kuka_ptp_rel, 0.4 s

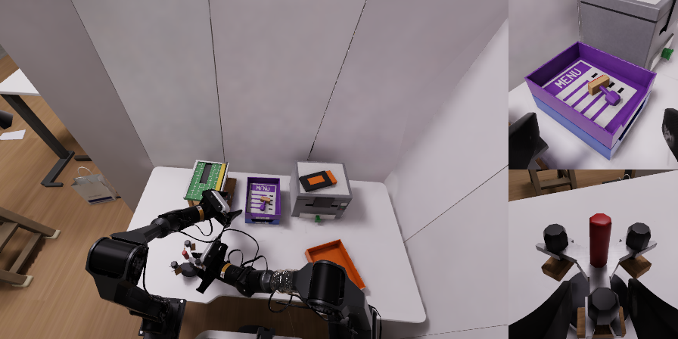R joints 76 120 -63 21 -23 -20, 155 210 114, 33 82 -48, 94 -35 4, 40. L joints -8 91 -36 65 -42 -39, 350 118 192, 59 -70 -40, -76 -65 0, 89. Camera -99 12 972, 62 4 -79, 8 -100 2

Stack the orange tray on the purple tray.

R: PTP_REL {A1 -0.17, A2 0.04, A3 -0.02, A4 -0.41, A5 -0.01, A6 0.29}
R: GRIP(42.5)
L: GRIP(90.2)
